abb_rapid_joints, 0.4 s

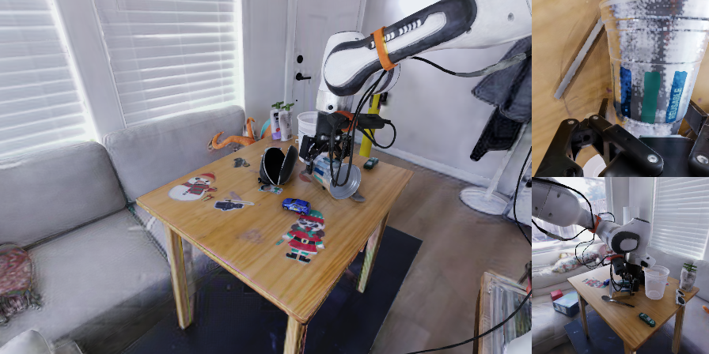R joints -7 9 -6 -113 11 118 15, 565 -89 24, -3 16 -99, 53 84 12, 88. Camera 314 556 410, 48 -71 -51, -82 -57 1
MoveAbsJ [-7.0,8.6,-5.6,-113.0,10.8,118.0,15.0], vmax, fine, tool0;
g_MoveTo 87.9;

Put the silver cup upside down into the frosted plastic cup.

MoveAbsJ [-6.8,7.7,-5.5,-114.1,10.7,118.5,15.1], vmax, fine, tool0;
